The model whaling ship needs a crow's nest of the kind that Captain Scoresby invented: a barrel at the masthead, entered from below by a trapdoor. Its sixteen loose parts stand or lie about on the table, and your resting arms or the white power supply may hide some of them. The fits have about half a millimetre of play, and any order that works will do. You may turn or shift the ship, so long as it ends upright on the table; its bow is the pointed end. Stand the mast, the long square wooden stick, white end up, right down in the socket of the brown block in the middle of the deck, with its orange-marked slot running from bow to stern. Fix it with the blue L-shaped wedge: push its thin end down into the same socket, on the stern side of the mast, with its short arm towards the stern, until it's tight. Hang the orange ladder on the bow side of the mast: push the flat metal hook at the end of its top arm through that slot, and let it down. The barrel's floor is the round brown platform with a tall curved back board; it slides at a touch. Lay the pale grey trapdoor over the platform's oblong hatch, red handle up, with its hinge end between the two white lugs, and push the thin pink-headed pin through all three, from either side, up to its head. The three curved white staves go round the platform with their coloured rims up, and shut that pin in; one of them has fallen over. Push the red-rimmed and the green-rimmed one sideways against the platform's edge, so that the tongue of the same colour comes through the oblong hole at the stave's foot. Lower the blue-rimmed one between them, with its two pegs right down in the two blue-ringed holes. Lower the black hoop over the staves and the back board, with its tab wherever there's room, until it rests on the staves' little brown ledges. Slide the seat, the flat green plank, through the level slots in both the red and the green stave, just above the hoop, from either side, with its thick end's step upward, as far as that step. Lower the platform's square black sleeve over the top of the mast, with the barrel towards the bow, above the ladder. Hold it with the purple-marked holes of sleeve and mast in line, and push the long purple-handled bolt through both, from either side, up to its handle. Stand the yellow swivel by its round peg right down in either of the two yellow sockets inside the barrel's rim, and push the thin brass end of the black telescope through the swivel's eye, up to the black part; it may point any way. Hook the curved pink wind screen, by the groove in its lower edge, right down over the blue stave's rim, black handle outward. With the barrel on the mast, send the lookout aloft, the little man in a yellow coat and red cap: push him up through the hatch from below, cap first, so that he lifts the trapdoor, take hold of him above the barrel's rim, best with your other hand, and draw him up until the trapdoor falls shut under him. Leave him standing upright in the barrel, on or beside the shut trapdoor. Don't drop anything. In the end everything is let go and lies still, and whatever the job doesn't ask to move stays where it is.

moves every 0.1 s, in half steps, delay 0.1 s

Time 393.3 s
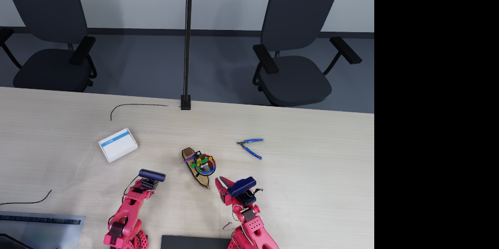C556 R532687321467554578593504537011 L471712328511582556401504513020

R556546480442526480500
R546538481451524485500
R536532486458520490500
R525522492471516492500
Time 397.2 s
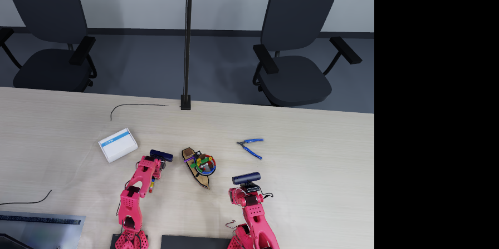C556 R543700315491589545599502516011 L473720333499600500401499515020

hold
L500498502502496500481
L500498502502498500481
L500500500500498500490
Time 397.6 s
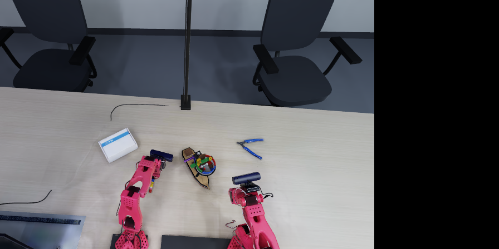C556 R543700315491589545599502516011 L473719333499600500401499513010

L500498500500500500491
L500498500500500500491
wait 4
L500488500
L500478500
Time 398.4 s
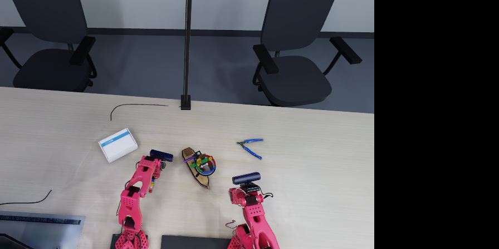C556 R543700315491589545599502516011 L473719333499600499401499513010

L504470499504492499491
L508466497508486499491
L518464497519466493491
L526466498528446486491
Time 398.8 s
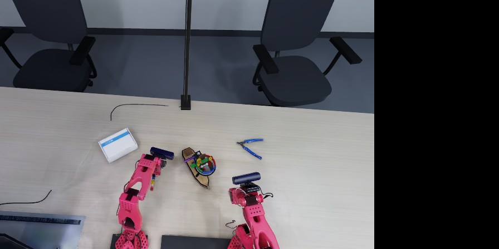C556 R543700315491589545599502516011 L475712333501600507400501498010

L531468491529440477491
L530468485528438472491
L528468482525436464491
L527468478522436456491
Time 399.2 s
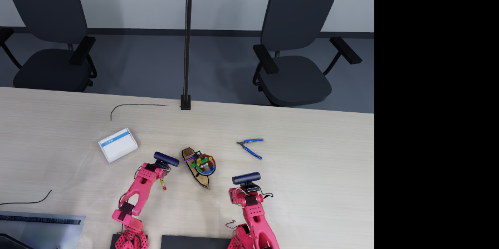C556 R543700315491589545599502516011 L482704331512594533415527454010

L524468474517440451491
L522470470512442444491
L520472471507444438491
L520476469502450435491
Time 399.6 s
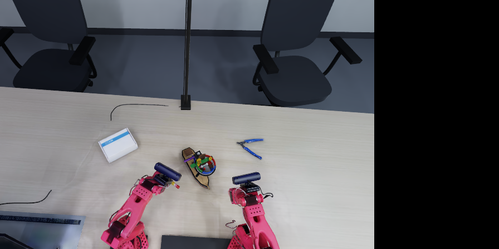C556 R543700315491589545599502516011 L487696326529580552463560429010

L518480471498454432491
L516484471493458428491
L516488471489462427491
L516492471485468423491
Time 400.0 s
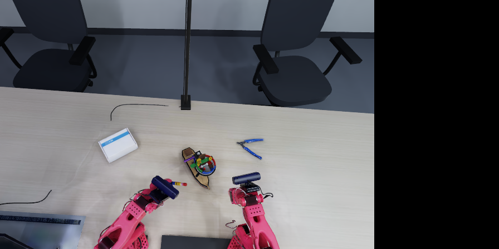C556 R543700315491589545599502516011 L491691320549560563524561424010

L516496473479474424491
L519496477475480425491
L520500485476486437491
L521502493480490446491
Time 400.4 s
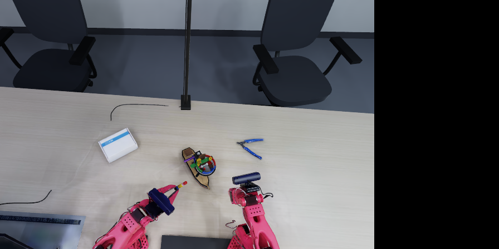C556 R543700315491589545599502516011 L495690315565538565562523425010

L522508501485496464491
L523512507489498477491
L524518513492500489491
L525518519499500496491
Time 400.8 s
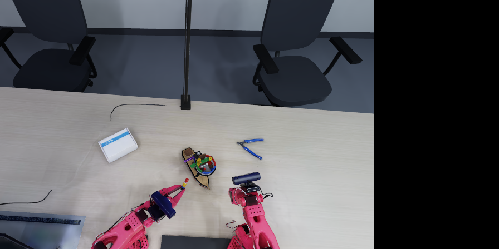C556 R543700315491589545599502516011 L500691317571529565566504425010

L521524519
L519526517
L514532514502500498491
L512536510
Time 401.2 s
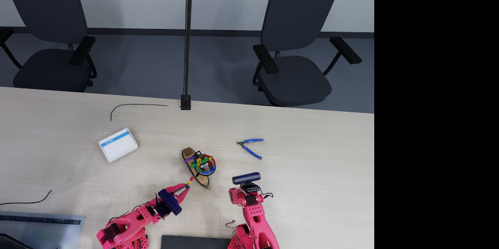C556 R543700315491589545599502516011 L504698320571528564566503425010

L505540505
L500540502502500498491
L498536498
L495530497
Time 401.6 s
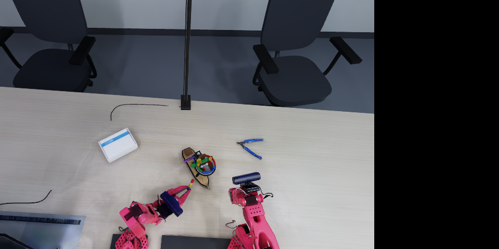C556 R543700315491589545599502516011 L504706320571527565567503425010

L495520497502500498491
L495512497
L498504498
hold
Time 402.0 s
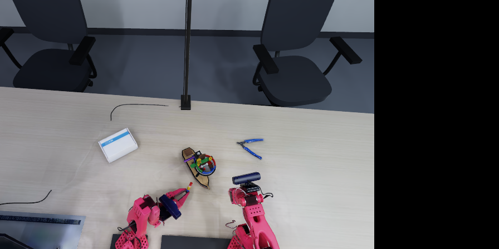C556 R543700315491589545599502516011 L503709320571527565567503426010

hold
hold
L507500507504500497491
L514500514508500497491
L522502525511498492491
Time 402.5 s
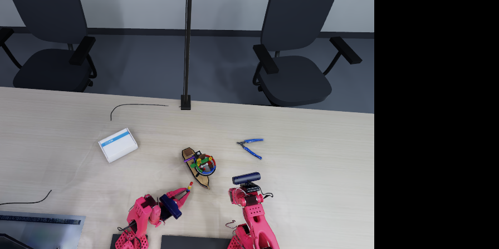C556 R543700315491589545599502516011 L506710322572523566567503426010

L527500534512496488491
L527500534513498490491
L527500530513498490491
L524504525509500495491
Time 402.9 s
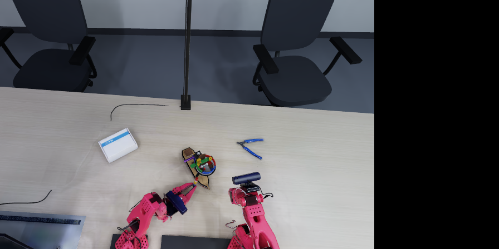C556 R543700315491589545599502516011 L511710327573512567567503426010

L522504523506500497491
L519502521
L515502518
L512500514502500502491
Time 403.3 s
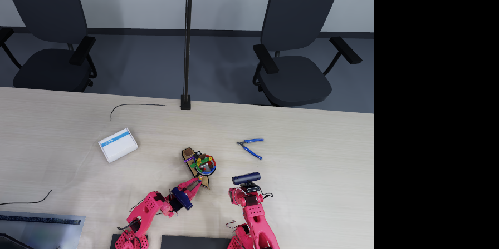C556 R543700315491589545599502516011 L516709331574508567567503426010

L510500513
L509502509
L511502506502500500491
L511502506
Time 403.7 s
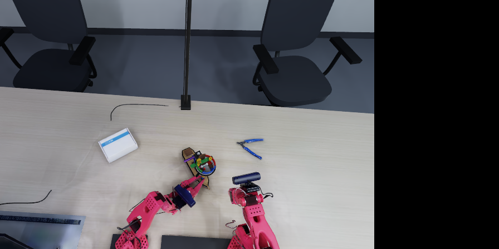C556 R543700315491589545599502516011 L519709333574506567567503426010

L509500507502500502491
L503502506
hold
L500504500
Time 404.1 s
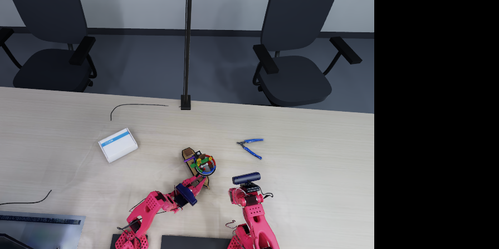C556 R543700315491589545599502516011 L519709334574506567567503426010

hold
hold
L498498500
L498490500
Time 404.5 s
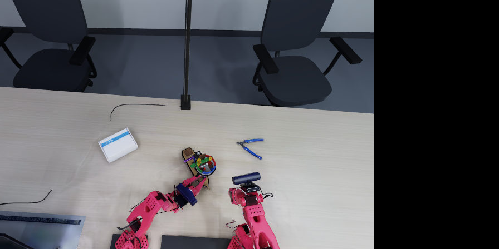C556 R543700315491589545599502516011 L519709334574506567567504426010

L500488500502500500491
L500484500
L498490500
L500488500502500500491
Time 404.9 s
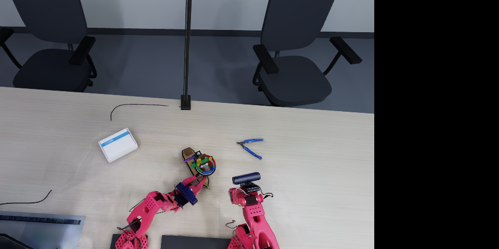C556 R543700315491589545599502516011 L520706334574505567567504426010

L500486500
L500486500502500498491
L500486500
L500486500
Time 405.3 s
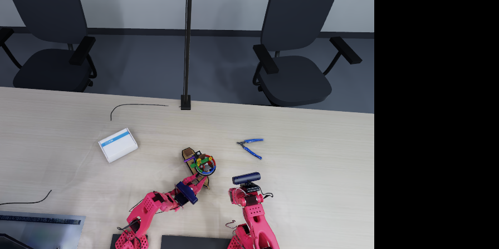C556 R543700315491589545599502516011 L520704334574503567567504426010

L500488498502500498491
L498490498
L500486500
L502484500502500498491
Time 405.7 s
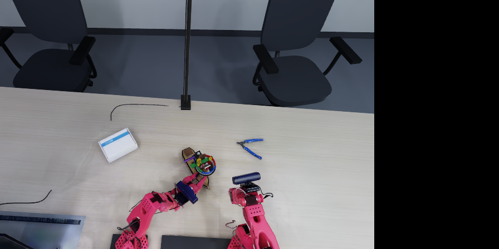C556 R543700315491589545599502516011 L520701335574501567567504426010

L500488498
L498488498502500498491
L500488498
L500488498500500498491
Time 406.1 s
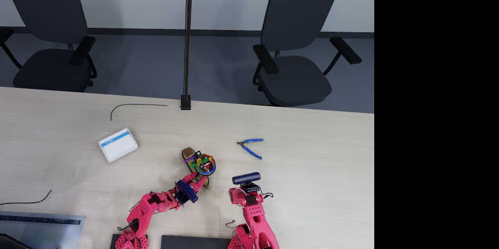C556 R543700315491589545599502516011 L520699335574499567567504426010

L500484498
L500490498500500498491
L500490498
L500490498500500498491
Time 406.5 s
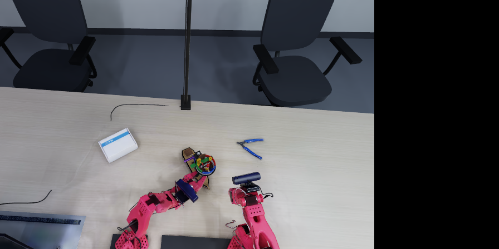C556 R543700315491589545599502516011 L521696335574498567567504426010

L500494498
hold
hold
hold
R497496505503506506507
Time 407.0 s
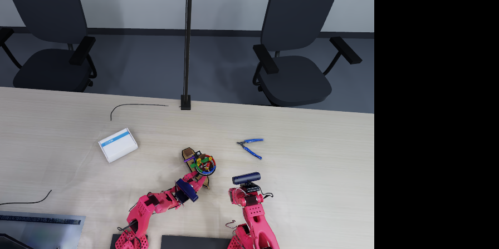C556 R543700315491589545599502516011 L521696335574497567567504426010

R493494507503512510507
R490490512505526519500
R488486516506538527500
R485484518507546535500
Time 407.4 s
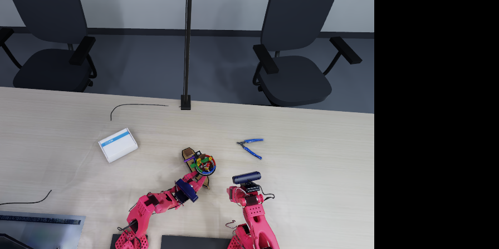C556 R543698317490586550599515495018 L520695335574497567567504426010

R481482519506554544500
R477478520505556550500
R477476520506556554500
R479476519504554556500
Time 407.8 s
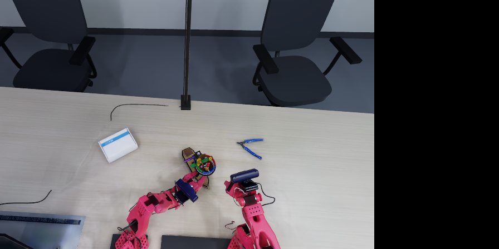C556 R539694322484579559575549455018 L520695335574497567567504426010

R478476517502552556500
R476474516501550559500
R478474515499550561500
R478476513497548563500
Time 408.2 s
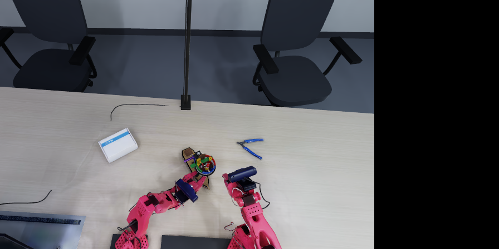C556 R536688326477570567523571434018 L520695335574497567567504426010

R477476511495544563500
R477476509494542566500
R475478510492540568500
R477486506488538569500
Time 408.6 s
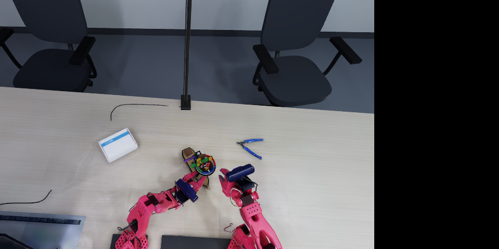C556 R532683328469560574463564433018 L520695335574497567567504426010

R477490506486536569500
R476494504486532567500
R476498502486530567500
R478502499484522557500
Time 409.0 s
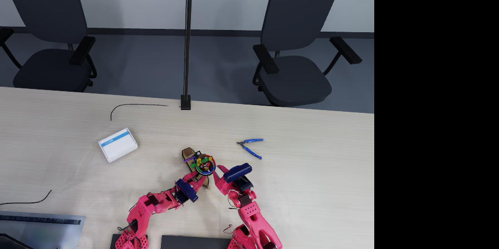C556 R527680330461547579418521447018 L520695335574497567567504426010

R481502497486516544500
R485500496491510532500
R490498498495506523500
R493500497498502512500
